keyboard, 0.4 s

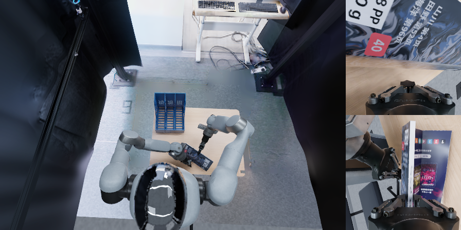R 204 1347 179, -32 65 -69, 35 76 55, 15. L 152 1436 88, 45 82 -36, 78 -56 -29, 0. Camera 1456, 0 94 35, 100 0 0

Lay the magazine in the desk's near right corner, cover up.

R> d1 r9 w2 i1 x15 L> a23 r37 w17
